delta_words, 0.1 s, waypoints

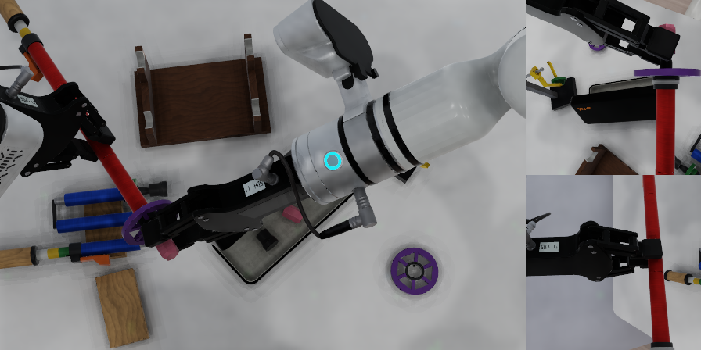R -77 689 132, -83 50 -26, 50 86 5, 29. L -153 721 223, 49 87 8, -66 43 -61, 15. Camera 924, 0 97 26, 100 0 0

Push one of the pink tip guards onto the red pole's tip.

R up 1 near 2 tipaway 0 open 1 L left 2 down 1 away 2 tipaway 0 close 15
